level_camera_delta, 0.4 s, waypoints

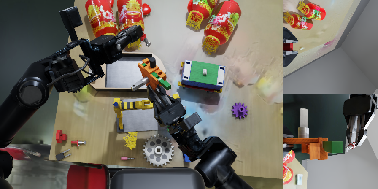R 33 852 228, -55 -8 83, 82 16 56, 10. L -16 695 341, 75 26 61, 56 -73 -39, 14. Camera 1162, 0 97 24, 100 0 0

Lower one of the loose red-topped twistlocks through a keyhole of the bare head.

R500500500500500500490 L516502494517524520486
